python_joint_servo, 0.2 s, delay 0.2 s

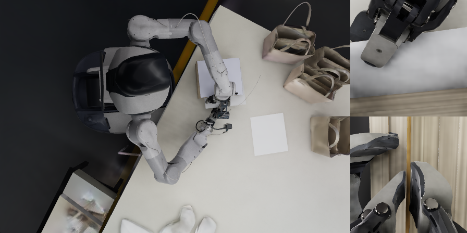R joints -42 -30 -4 -92 62 -35 14, 446 -103 94, 56 83 0, 0 0 -100, 3. L joints 9 -87 5 -70 10 -25 -63, 419 -96 98, -1 -26 -96, -100 1 1, 126. Camera 109 -174 2016, 3 0 -100, 100 -1 3
right.servo_j([-0.738, -0.528, -0.065, -1.602, 1.080, -0.615, 0.243])
right.gripper.move(0.003)
left.servo_j([0.154, -1.520, 0.095, -1.215, 0.167, -0.435, -1.094])
left.gripper.move(0.126)

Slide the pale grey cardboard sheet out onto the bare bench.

right.servo_j([-0.738, -0.483, -0.060, -1.578, 1.118, -0.643, 0.300])
right.gripper.move(0.000)
left.servo_j([0.152, -1.526, 0.095, -1.201, 0.167, -0.442, -1.094])
